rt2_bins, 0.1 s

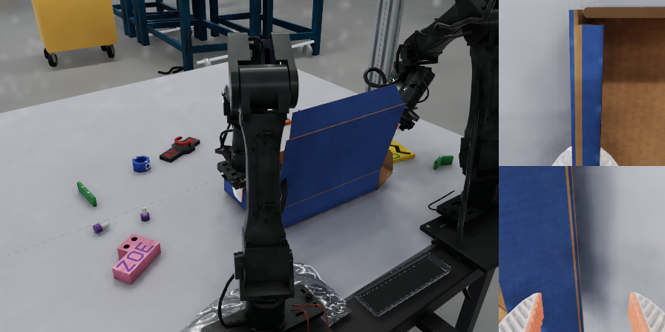R 276 -286 91, 1 63 -77, -5 -77 -63, 47. L 318 126 36, 12 0 -99, -2 -100 -1, 8. Camera -404 589 625, 71 -48 -51, -56 -83 0

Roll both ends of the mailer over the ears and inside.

0 128 128 126 130 128 128 121 128 128 128 128 128 128 255
